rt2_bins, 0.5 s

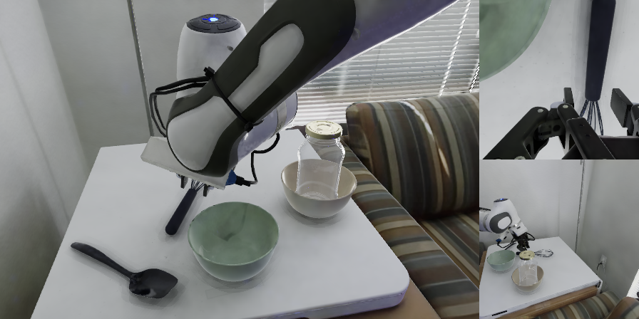R 780 171 64, 33 -6 -94, 82 51 26, 44. Camera 321 471 447, 63 -58 -51, -69 -73 -2

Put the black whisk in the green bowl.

0 134 127 114 128 128 127 153
